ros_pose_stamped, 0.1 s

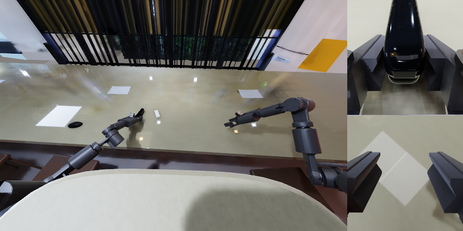R 595 -368 110, 39 33 -86, 65 -76 0, 45. L 706 301 19, 80 -16 -59, -19 -98 0, 28. Base. Head 0 49. Camera 119 -1 708, 66 2 -75, 3 -100 0
right_pose: {position: {x: 0.5950, y: -0.3681, z: 0.1098}, orientation: {x: -0.905, y: -0.334, z: -0.248, w: 0.091}}
right_gripper: {position: 0.0452}
left_pose: {position: {x: 0.7063, y: 0.3013, z: 0.0188}, orientation: {x: 0.886, y: -0.086, z: 0.453, w: 0.045}}
left_gripper: {position: 0.0281}
base: {forward: 0.0000, left: 0.0000, turn_left: 0.000}
head: {pan: -0.001, tilt: 0.850}

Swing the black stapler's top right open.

right_pose: {position: {x: 0.5950, y: -0.3680, z: 0.1097}, orientation: {x: -0.905, y: -0.334, z: -0.248, w: 0.091}}
right_gripper: {position: 0.0469}
left_pose: {position: {x: 0.7056, y: 0.3021, z: 0.0429}, orientation: {x: 0.887, y: -0.085, z: 0.452, w: 0.044}}
left_gripper: {position: 0.0175}
base: {forward: 0.0000, left: 0.0000, turn_left: -0.001}
head: {pan: -0.004, tilt: 0.848}
